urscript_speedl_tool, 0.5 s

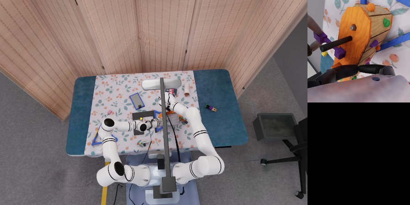R 98 1260 582, 43 77 -46, -41 63 66, 0, tips -5 102 108, -21 105 142, -26 82 95, -39 82 75, -56 86 66. L 109 1245 483, 0 100 1, 99 0 14, 15, tips 14 96 111, 38 118 138, 39 81 90, 54 82 79, 65 87 60. Camera 1359, -2 89 46, 100 2 0

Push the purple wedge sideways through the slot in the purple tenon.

speedl(in_tool([0.000, 0.000, 0.000, 0.00, 0.00, 0.00]), a=5) # right
rq_move(255) # right
set_thumb([0.000, 0.000, 0.000]) # right
set_index([0.000, 0.000, 0.000]) # right
set_middle([0.000, 0.000, 0.000]) # right
set_ring([0.000, 0.000, 0.000]) # right
set_little([0.000, 0.000, 0.000]) # right
speedl(in_tool([0.024, 0.000, 0.001, 0.00, 0.00, 0.00]), a=5) # left
rq_move(255) # left
set_thumb([0.000, 0.000, 0.000]) # left
set_index([0.000, 0.000, 0.000]) # left
set_middle([0.000, 0.000, 0.000]) # left
set_ring([0.000, 0.000, 0.000]) # left
set_little([0.000, 0.000, 0.000]) # left
